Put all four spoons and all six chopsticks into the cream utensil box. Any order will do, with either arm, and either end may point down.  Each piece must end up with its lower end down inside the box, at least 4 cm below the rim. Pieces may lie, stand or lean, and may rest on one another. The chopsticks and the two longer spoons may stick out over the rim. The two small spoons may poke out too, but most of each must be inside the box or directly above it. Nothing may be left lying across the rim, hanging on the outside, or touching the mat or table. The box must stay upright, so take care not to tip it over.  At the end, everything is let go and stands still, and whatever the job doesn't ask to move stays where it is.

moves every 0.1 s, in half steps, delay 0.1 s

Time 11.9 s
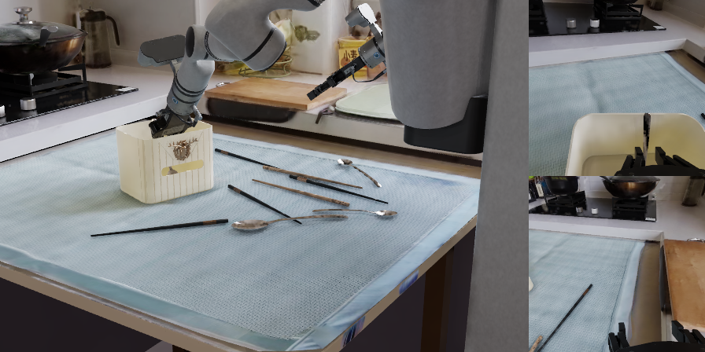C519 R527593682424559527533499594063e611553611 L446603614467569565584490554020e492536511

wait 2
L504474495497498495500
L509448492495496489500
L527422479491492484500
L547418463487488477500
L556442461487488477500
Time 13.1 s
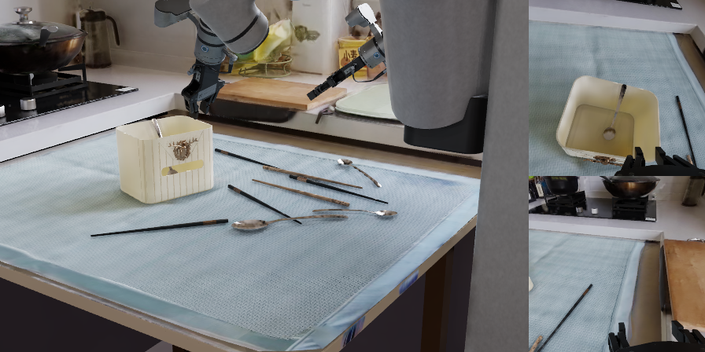C519 R527593682424559527533499594063e611553611 L467587601481586547568477569020e487531511

L558512475486490483500
L561516472485488481500
L556514476489488484500
L556518476487488485500
L561524472483486482500
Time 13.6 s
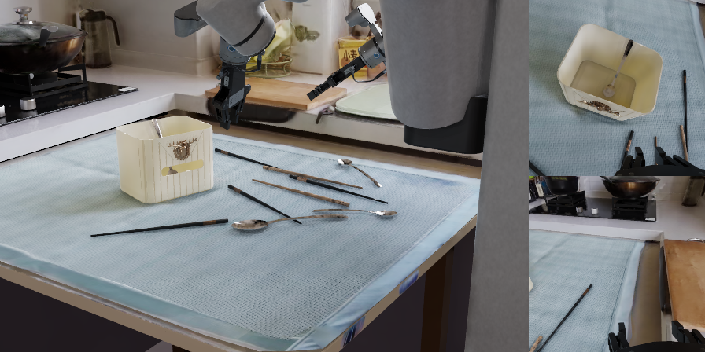C519 R527593682424559527533499594063e611553611 L481590594490593535556476580020e490532516

L555522477484490484500
L553524478485490486500
L558528475484486484500
L556528476485488486500
L553528475484488487500
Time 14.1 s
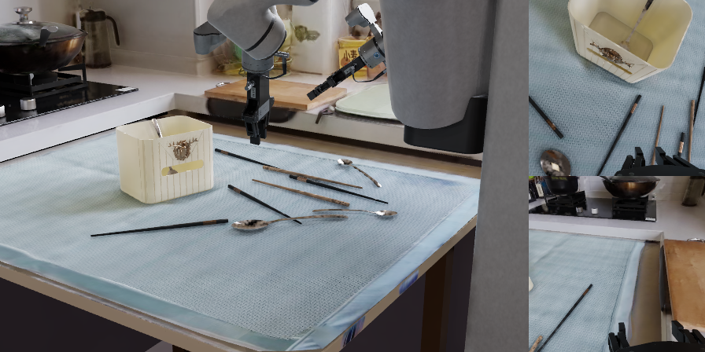C519 R527593682424559527533499594063e611553611 L497597587501598520540481589020e494535521

L557532473484488487500
L560534474484488487500
L560536474484488487500e508502509
L560538474483488490500e503500508
L555536474484490491500
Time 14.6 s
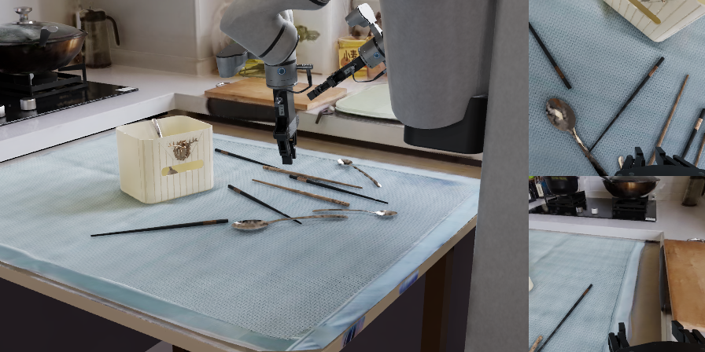C519 R527593682424559527533499594063e611553611 L510605581510599507528490595020e498538524

L537524484491494494500
L539526483491494494500
L542534481491492494500e503502501
L547534480491494494500e498498501
L532526483492496496500
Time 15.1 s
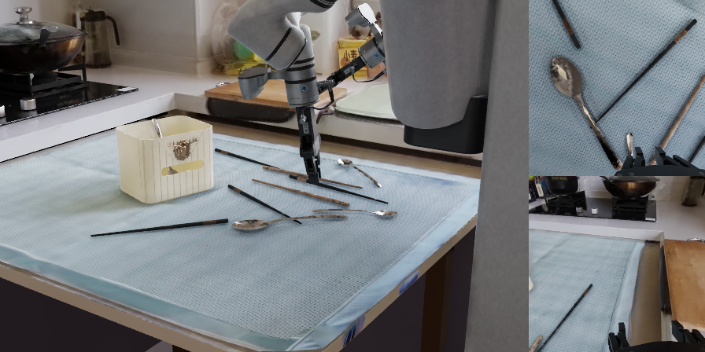C519 R527593682424559527533499594063e611553611 L522613576516599499520498598020e500539525

L519516492
L518514495
L514516493e488492496
L516516491e483488497
L508512494
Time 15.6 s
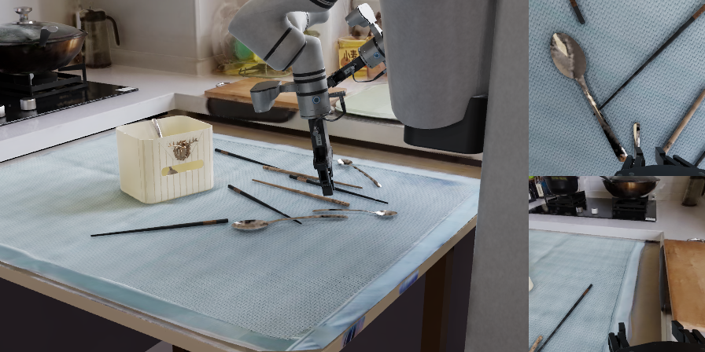C519 R527593682424559527533499594063e611553611 L527618573517598497519500598020e500539525

L508510497
L508510497
L509510496e487488502
L509510496e483486504
L503506498
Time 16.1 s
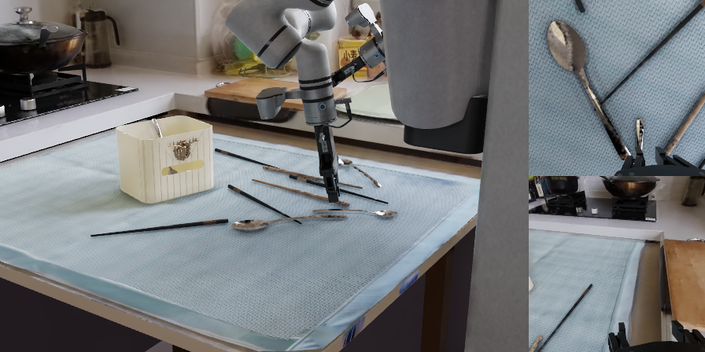C519 R527593682424559527533499594063e611553611 L530620572517598497519500598020e499538525

L502504499
hold
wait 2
L498504497
L495510496
L493512497
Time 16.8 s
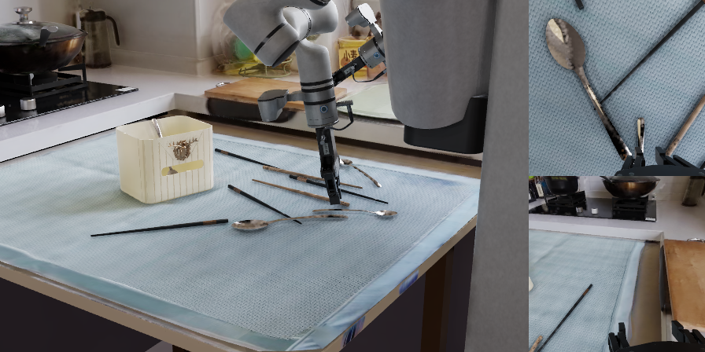C519 R527593682424559527533499594063e611553611 L530621572517598497519500598020e498537525

L492512498e487488502
L493512497e485486503
L492510498
L494512499
L497510499
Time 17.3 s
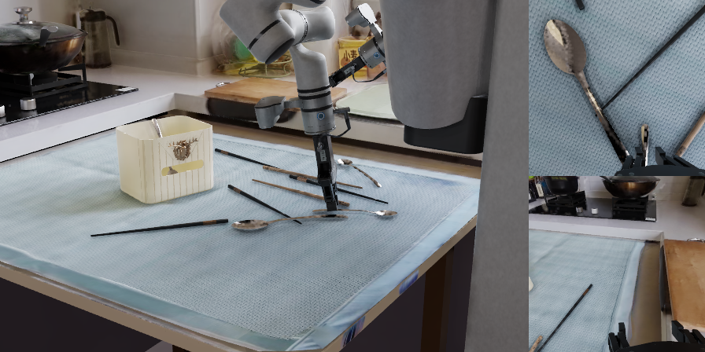C519 R527593682424559527533499594063e611553611 L529624571517598497519500598020e496536525

L499508498
L502506499e490488507
L500506500e488486508
L497504502
L498504501
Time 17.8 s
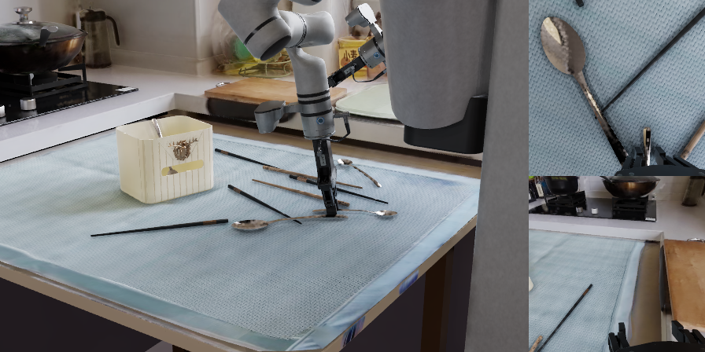C519 R527593682424559527533499594063e611553611 L529626571517598497519500598020e495535525

L500504500
L500500500
hold
L500498500
hold
L500500500500500500494
L500504500500500500494
L500504500500500500482
L500504500500500500485
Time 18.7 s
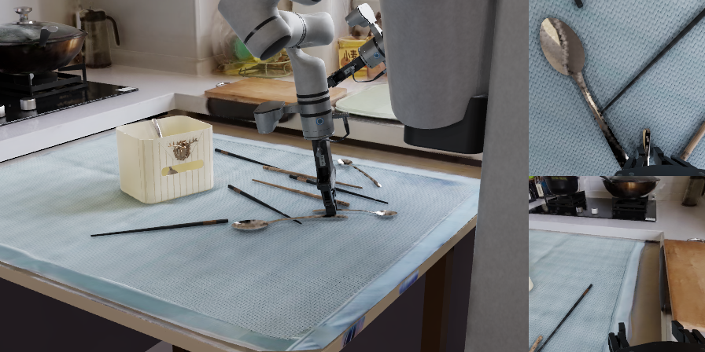C519 R527593682424559527533499594063e611553611 L528626572517598497519500598008e495534526

L500502500500500500494
L500502500500500500494e493492505
L500486500500500500494e486484505
L500472500
L497448499
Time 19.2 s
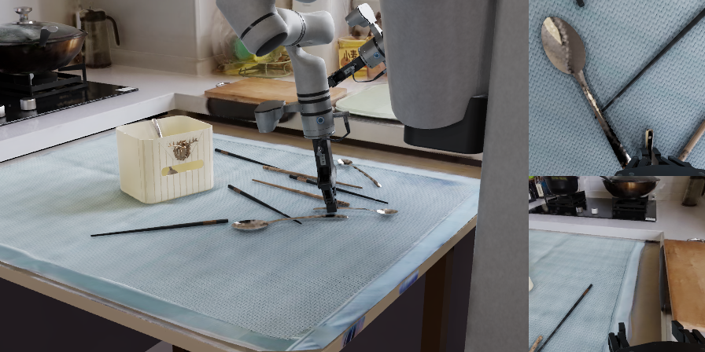C519 R527593682424559527533499594063e611553611 L529624571517598497519500598008e494533526

L497432499
L497456502
L497486502
hold
hold
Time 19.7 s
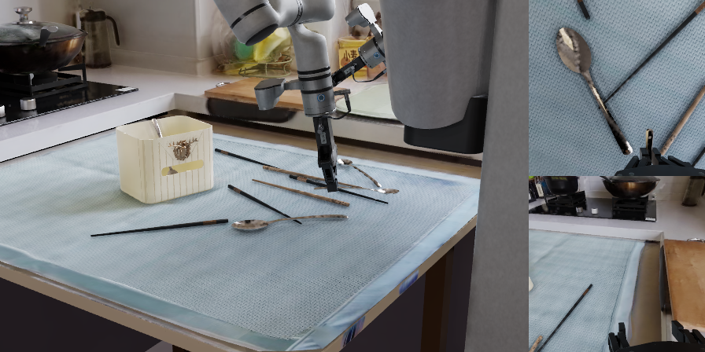C519 R527593682424559527533499594063e611553611 L529616571517598497519500598008e490528527

L480480509
L460464520
L433446534502502503494
L421436540503502505494
L414434545508506509494
L414436545512510514494
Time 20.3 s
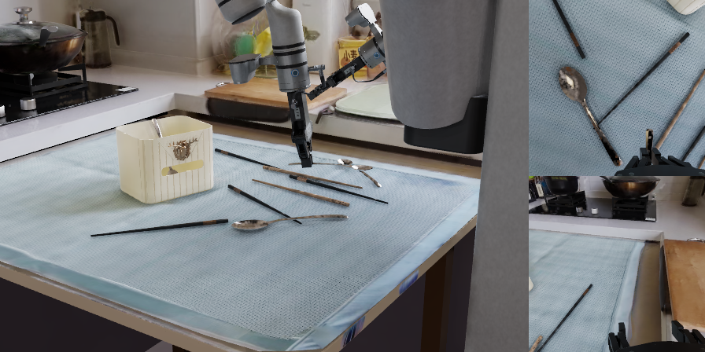C519 R527593682424559527533499594063e611553611 L515604578515599498521498598008e486521529

L411436544514510517494
L410436545515512519494
L410440545516514520494e486468497
L409440548518514522494e488472496
L421452540514510520494
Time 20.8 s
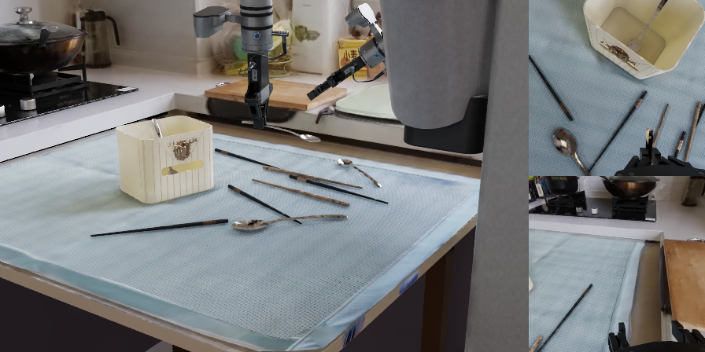C519 R527593682424559527533499594063e611553611 L493588590500599511534490593008e481510529

L433460534512510518494
L441464531511510516494
L459476521507506510494
L459476521506506513494
L448472526509508516494
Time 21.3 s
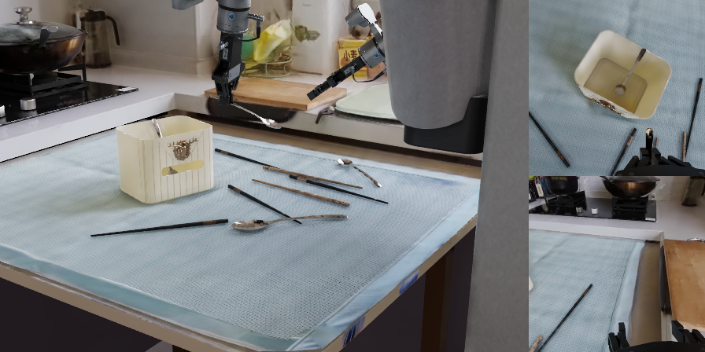C519 R527593682424559527533499594063e611553611 L478580597488597520543487589008e479505528

L437468531510510518494
L459480518505506511494
L459482521506506513494
L446478527509510516494
L433474529510510518494
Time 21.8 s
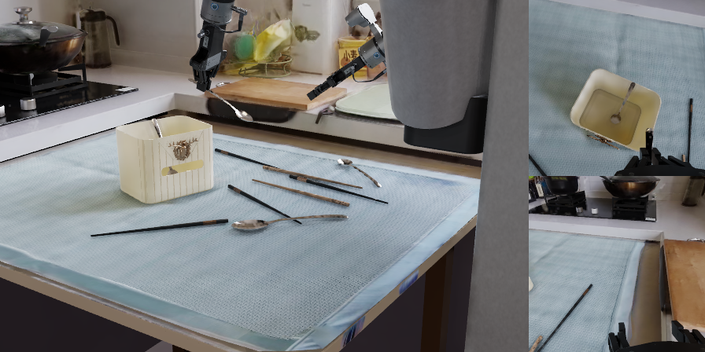C519 R527593682424559527533499594063e611553611 L466574603478594528552487585008e478502528

L456484518505504511494
L456490518505504511494e502508503
L445490526506508515494e502510503
L433490529507508517494
L458494519505506511494
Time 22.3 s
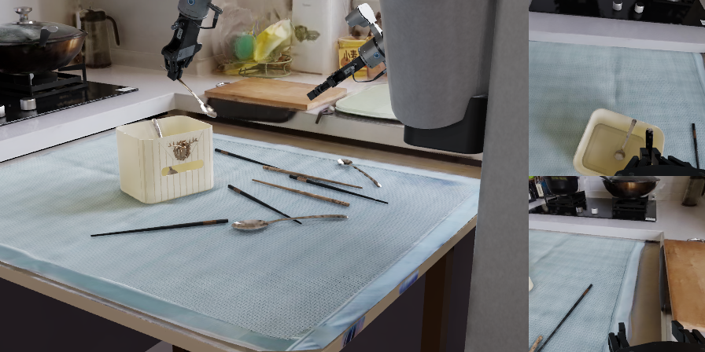C519 R527593682424559527533499594063e611553611 L451570609468588535559490580008e478502528

L461508517505504511494
L446522520505506514494
L444526517503506515494
L462542509505506514494
L477562501505508514494
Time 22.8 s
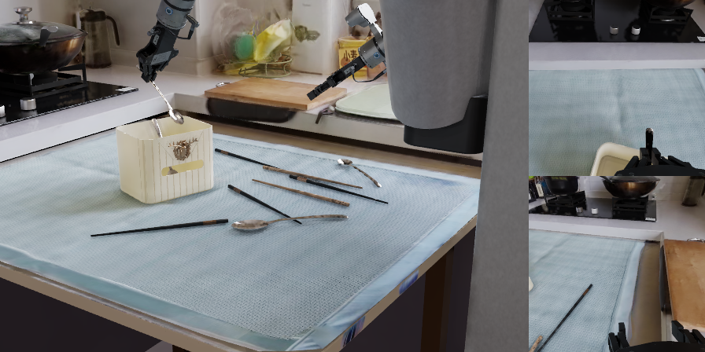C519 R527593682424559527533499594063e611553611 L439573614460582541564494577008e479506527

L482572495504506512494
L495568493504506512494
L505566489502506511494
L510562486501506509494e518554480
L508550490500504507494e519548485
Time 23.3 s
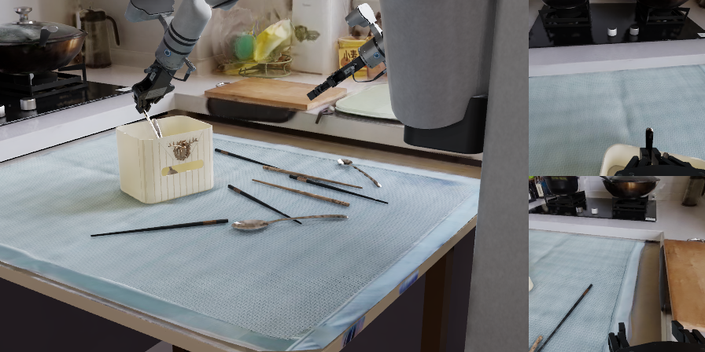C519 R527593682424559527533499594063e611553611 L436590612453575546569499573008e482517523

L508530494
L508520497
L505520497
L508526494
L507522495
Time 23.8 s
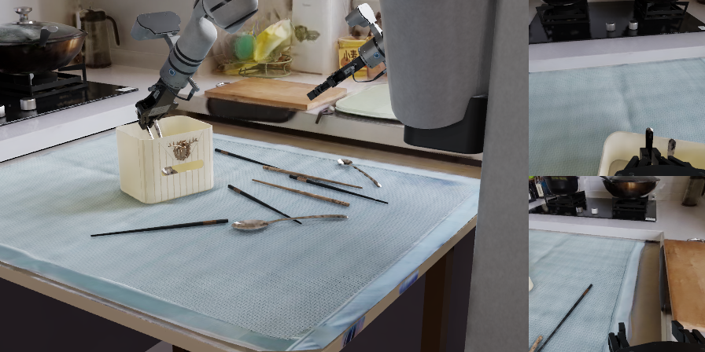C519 R527593682424559527533499594063e611553611 L437596611452575546569500572008e484523521

L507518495
L505514497
L505514497
L506514498
L505514497
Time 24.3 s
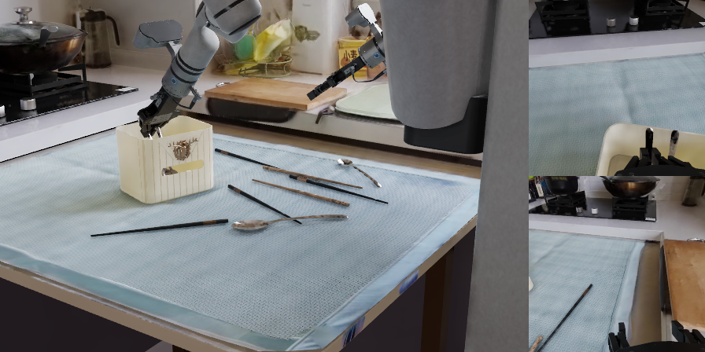C519 R527593682424559527533499594063e611553611 L438599610452575546569500572008e485525520

L503508498501500502518
L502504499501500502518
L504502502500502500514
L504502502
hold
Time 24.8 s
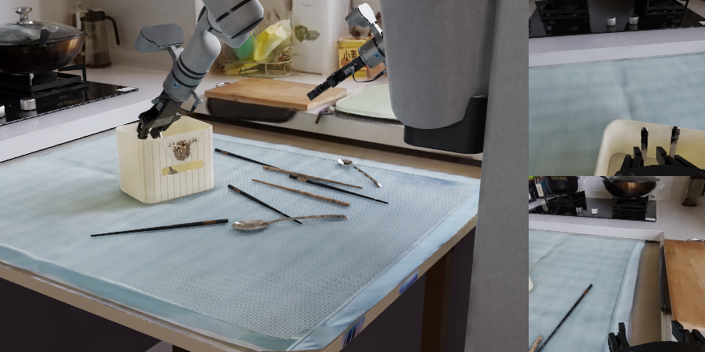C519 R527593682424559527533499594063e611553611 L438600610452574546569500572024e485526520

hold
hold
L509476492499496496500
L518454483499492488500
L533432467501484480500
L551428450500476476500
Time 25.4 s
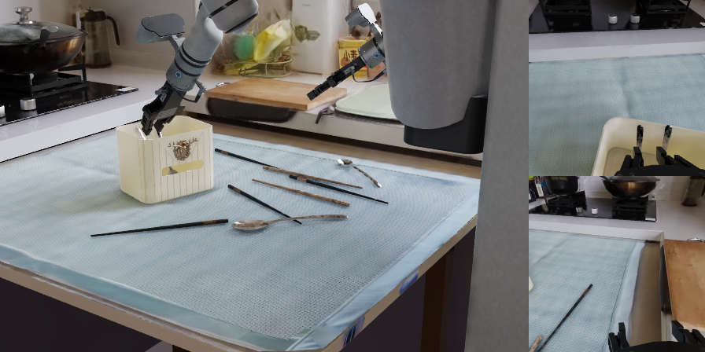C519 R527593682424559527533499594063e611553611 L442594608455577544566496575024e484523518

L554448448499478477500
L553472449495480479500
L542486459496484483500e502506492
L545496459498482482500e507516493
L554506455497478478500
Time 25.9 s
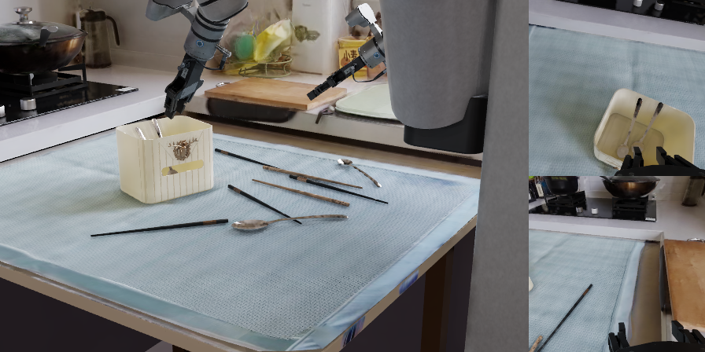C519 R527593682424559527533499594063e611553611 L456585595463586535547485587024e481520514

L546508464496484483500
L543510468496484483500
L550518460495478479500
L542516469496484483500
L542518469495482486500
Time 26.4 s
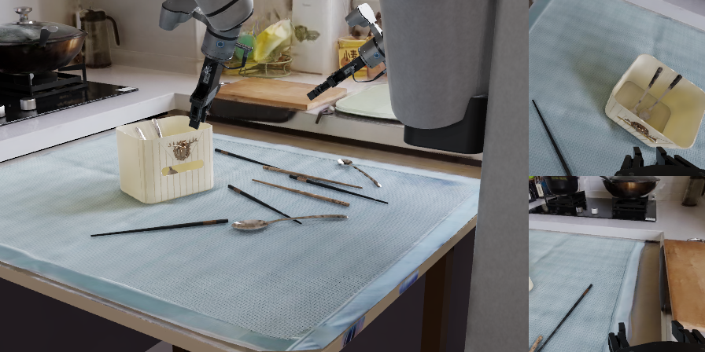C519 R527593682424559527533499594063e611553611 L466588586472592526531483593024e482523514

L548524464495476482500
L541522472495484486500
L538524471495484486500e520530498
L547532465493478483500e526534499
L542528469494480485500
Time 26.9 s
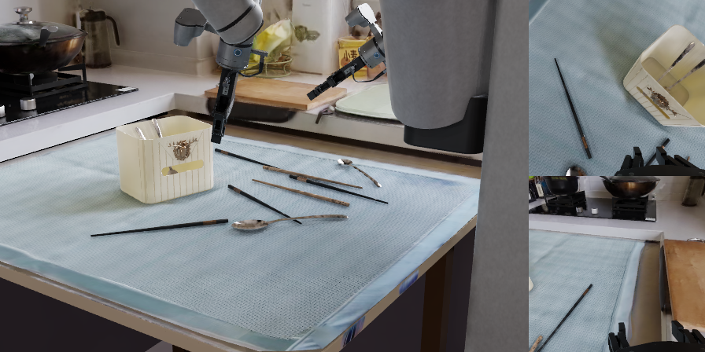C519 R527593682424559527533499594063e611553611 L477593578481596518512484598024e486528513

L540528473494482487500
L545534467493478486500
L542534469494482487500
L539536468492482488500
L545540467492480488500
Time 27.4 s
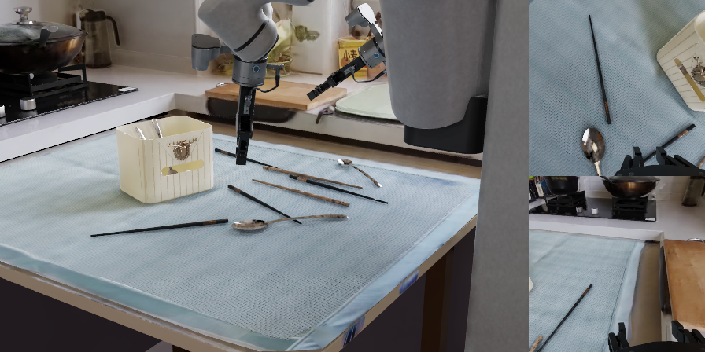C519 R527593682424559527533499594063e611553611 L488602570491599509491490599024e491535512

L548542464491482487500
L547544465492484488500
L541544467493484493500
L537540472494488495500
L530532480495492493500
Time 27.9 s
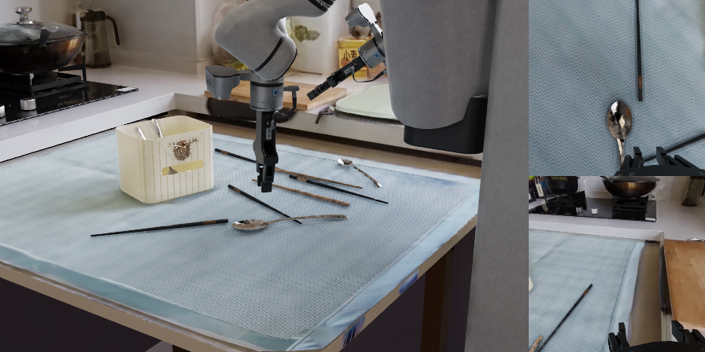C519 R527593682424559527533499594063e611553611 L499613561498600501476498597024e497540509

L518520488497494495500
L513516491
L512518492
L513518491
L511514495e495496489
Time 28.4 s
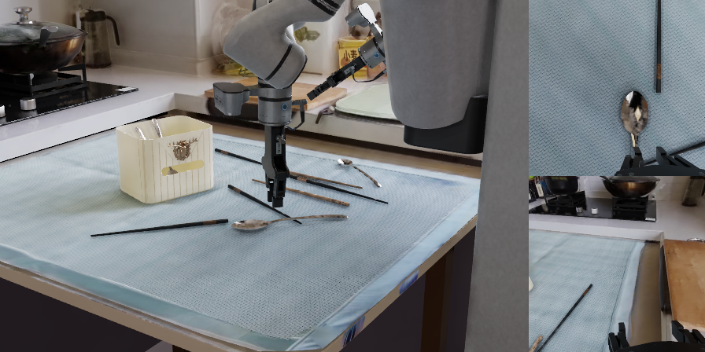C519 R527593682424559527533499594063e611553611 L502617559500600499474501597024e500543508

L509510496e492494491
L504508495
L507510495
L507510495
L505508497
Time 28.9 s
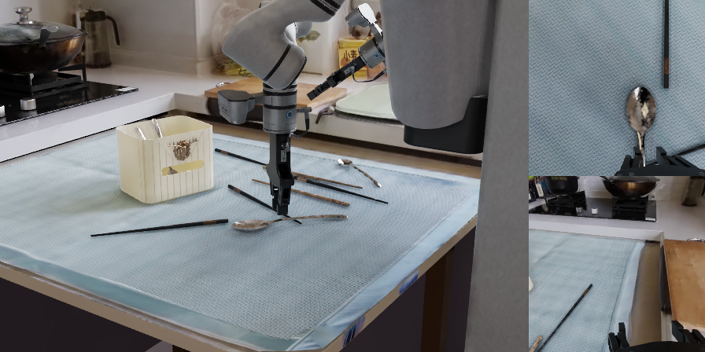C519 R527593682424559527533499594063e611553611 L504620557500600499474501597024e499543506

L504504499
hold
Le493496497
Le493494497
hold
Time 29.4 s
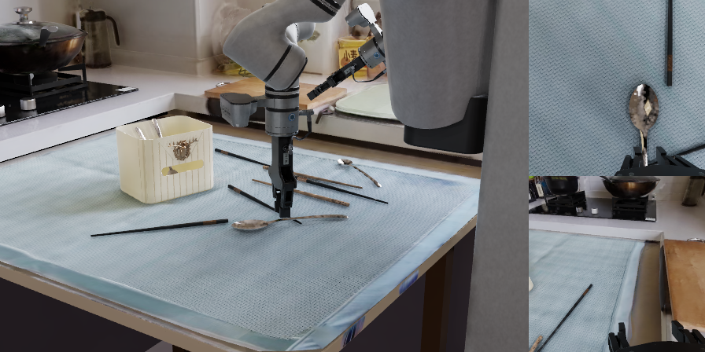C519 R527593682424559527533499594063e611553611 L505621557500600499474501596024e500543505

hold
hold
L500504500
L499510498
L498514497
L498512497
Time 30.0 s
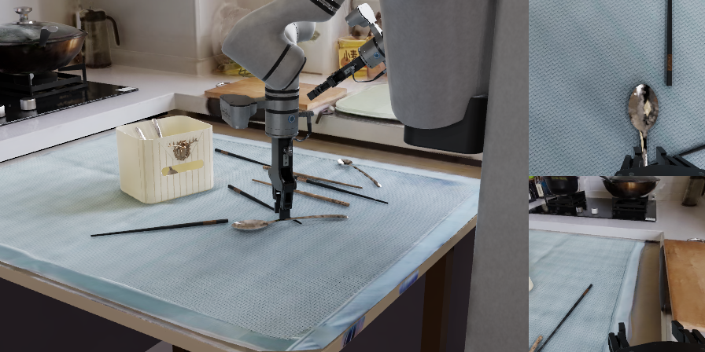C519 R527593682424559527533499594063e611553611 L505622557500600500474500597024e499542505

L501510497501498502500
L502512499
L502514499e496496498
L500510500e493494500
L499506498
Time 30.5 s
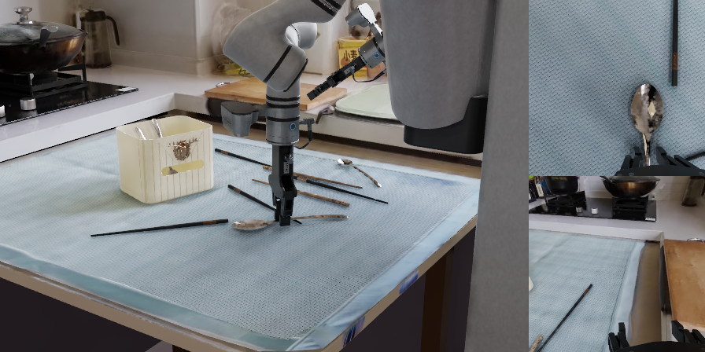C519 R527593682424559527533499594063e611553611 L505625557500600500473500596024e500543504

L500506500
L500506500
L500506500
L502506499
L502506499
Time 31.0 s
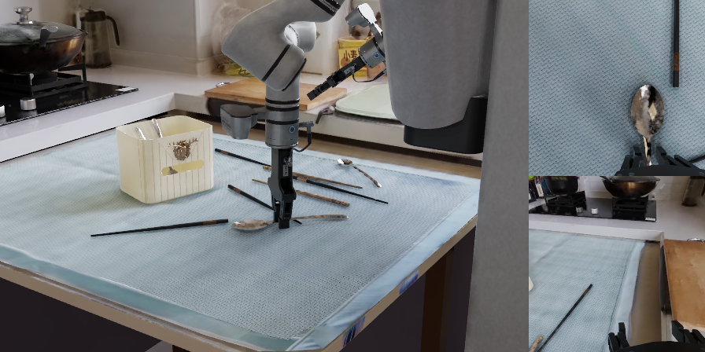C519 R527593682424559527533499594063e611553611 L504626557499600500473500596024e499542504

L500506500
L500500500
hold
L500498500
hold
L500500500500500500491
L500502500500500500491
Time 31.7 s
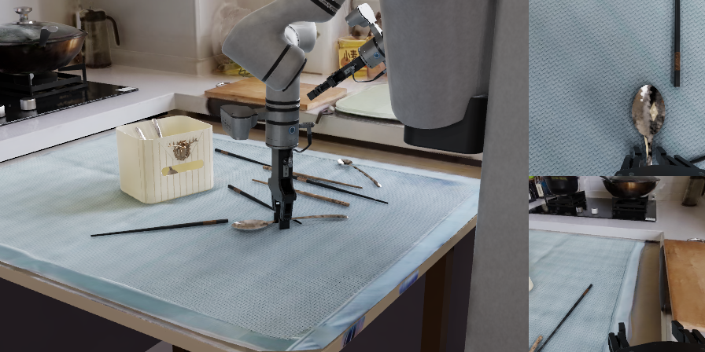C519 R527593682424559527533499594063e611553611 L504626557500600500473500596021e499542504

L500504500500500500480
L500504500500500500484
L500504500500500500492
L500504500500500500492
L500488500500500500492
L500472500
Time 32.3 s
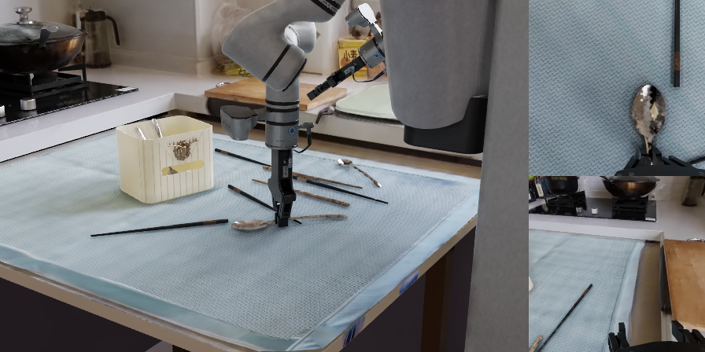C519 R527593682424559527533499594063e611553611 L504626557500600500473500596010e499542504

L498448501
L497432499
L497456499
L497488499
hold
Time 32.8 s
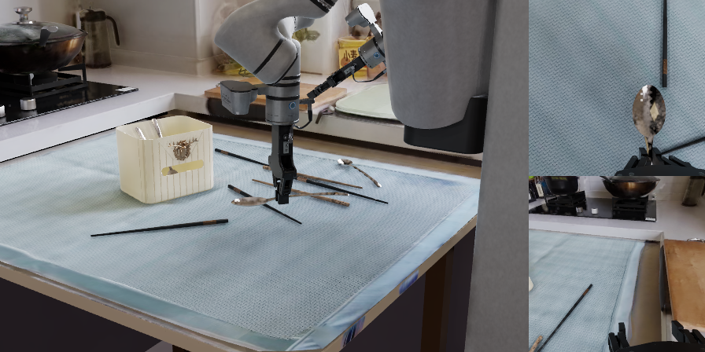C519 R527593682424559527533499594063e611553611 L505616557500600500474500596010e496540506

hold
L488476511
L478454520
L461432539504504502492
L454422549507508503492
L444418560513516505492
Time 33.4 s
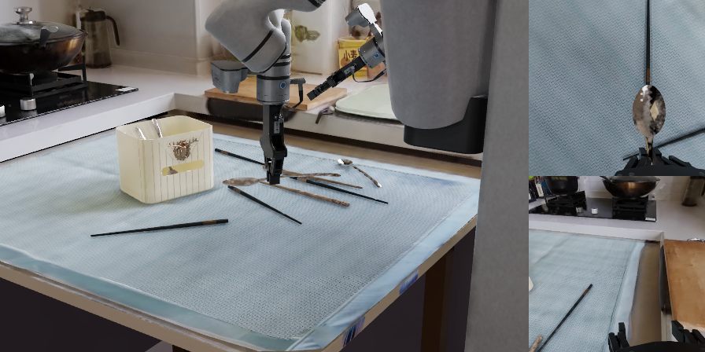C519 R527593682424559527533499594063e611553611 L499606562500600502475498597010e492536510

L443420561517524508492
L443428559520528511492
L446436559521528512492
L449440557521528512492
L449444557521526512492
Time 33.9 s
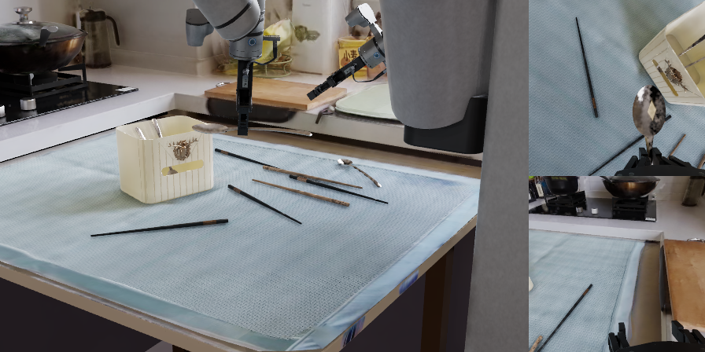C519 R527593682424559527533499594063e611553611 L486588577494598518500482598010e484526513

L450448554520526515492
L453452554520526515492
L454454553520526515492e495492493
L453456552520526518492e497496495
L453462552520524518492
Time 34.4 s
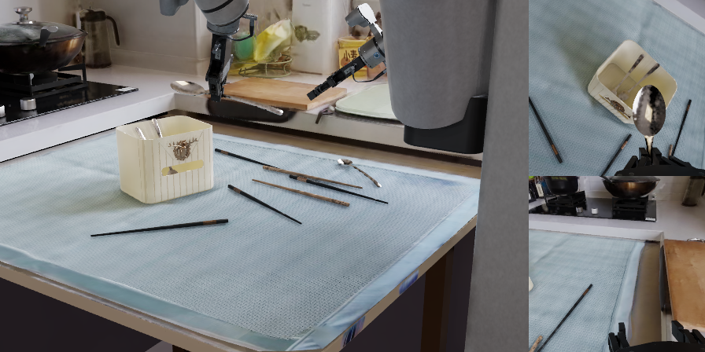C519 R527593682424559527533499594063e611553611 L473574592487591539531466589010e481520512

L454464549517522518492
L467476530510512510492
L469478533511512512492
L463474545515520519492
L468478534512514514492
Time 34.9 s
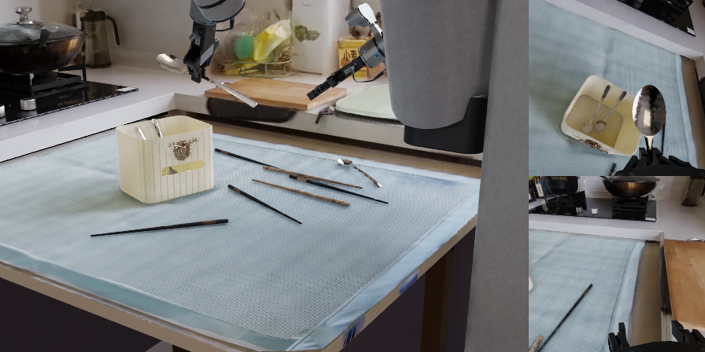C519 R527593682424559527533499594063e611553611 L464567603483583553552462577010e480519511

L465482534511512512492
L458480546514518517492
L468482539512512514492
L468494539512510514492
L459500550514516520492
